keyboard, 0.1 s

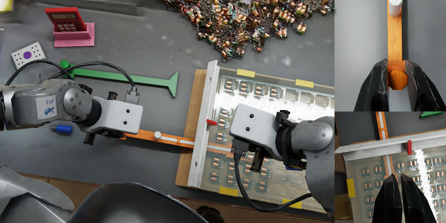R 124 598 93, -50 85 16, 32 1 95, 5. L -85 667 123, 45 89 -10, -19 -1 -98, 18. Camera 724, 0 97 23, 100 0 0

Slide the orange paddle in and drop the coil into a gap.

R> a14 f1 w2 j1 x2 L> x18
